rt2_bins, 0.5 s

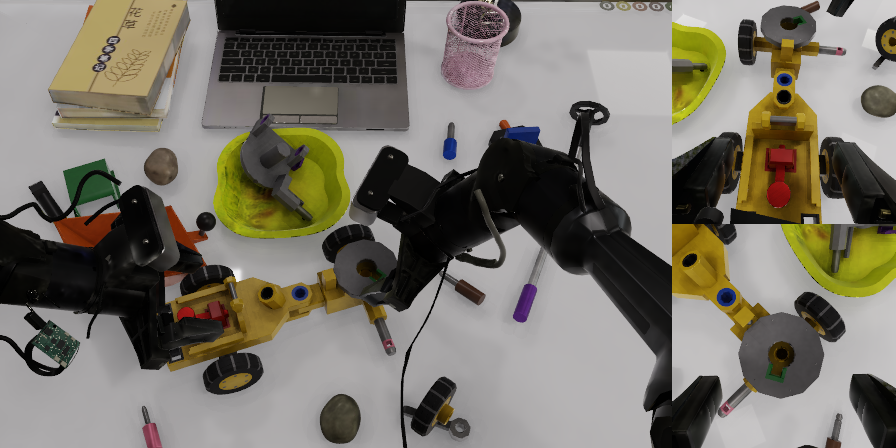R 383 -102 110, 21 43 -88, 90 -44 0, 83. L 335 98 117, 24 -68 -70, -95 -33 0, 64. Camera 6 -37 726, 56 -1 -83, -1 -100 0

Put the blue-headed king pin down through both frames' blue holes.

0 151 108 165 111 129 80 130 128 128 128 128 128 128 74
